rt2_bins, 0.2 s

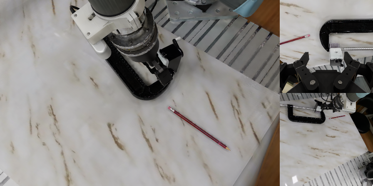R 403 106 121, -33 11 -94, -31 -95 0, 88. Camera 778 329 751, -41 -28 -87, -62 79 4

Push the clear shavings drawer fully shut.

1 128 128 128 128 128 128 0
